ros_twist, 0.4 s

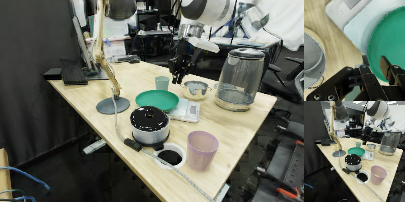R 578 57 105, 4 26 -97, 17 95 26, 26. Camera 201 538 340, 66 -58 -48, -67 -74 -1

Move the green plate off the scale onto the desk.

twist: {linear: {x: 0.003, y: 0.016, z: -0.067}, angular: {x: 0.00, y: 0.00, z: 0.00}}
gripper: {position: 0.026}
